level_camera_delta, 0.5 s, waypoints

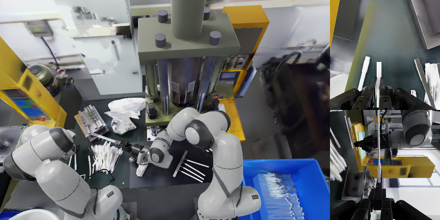R -318 1136 481, -93 2 36, -2 -100 1, 16. L -640 1277 477, -4 99 10, 96 1 28, 8. Camera 1327, -2 85 53, 100 2 0

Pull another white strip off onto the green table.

R500500500500500500484 L491530493505526503494
